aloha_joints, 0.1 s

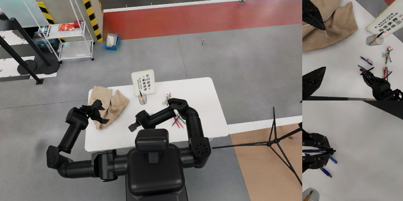R joints -83 -6 112 -104 -16 71 41, 391 33 40, 22 -4 -98, 85 50 17, 9. L joints -18 71 -18 -109 25 37 -61, 445 312 169, 22 -53 -82, -93 -38 0, 95. Camera -156 10 1437, 48 -3 -88, -11 -99 -2
[-0.321, 1.235, -0.315, -1.900, 0.433, 0.646, -1.058, 1.00, -1.446, -0.101, 1.958, -1.810, -0.281, 1.245, 0.713, 0.09]

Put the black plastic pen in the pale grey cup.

[-0.321, 1.235, -0.315, -1.900, 0.433, 0.646, -1.058, 1.00, -1.467, -0.225, 1.840, -1.942, -0.316, 1.270, 0.691, 0.00]
